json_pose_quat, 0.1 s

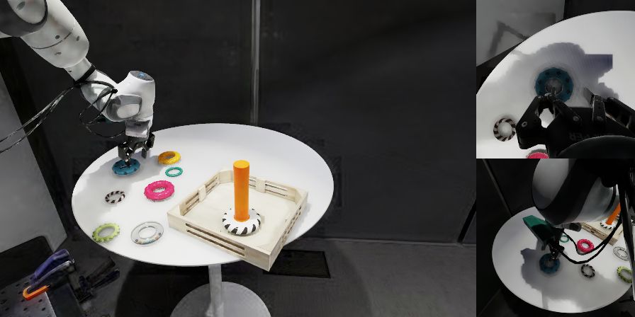R 539 447 28, -9 32 -94, 98 21 -2, 71. Camera 184 -484 528, 61 64 -48, 72 -69 -1
{"arm": {"position": [0.539, 0.447, 0.028], "rotation": [0.138, -0.622, -0.764, -0.098], "gripper": 0.071}}

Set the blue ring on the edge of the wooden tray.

{"arm": {"position": [0.542, 0.455, 0.018], "rotation": [0.135, -0.624, -0.762, -0.109], "gripper": 0.070}}
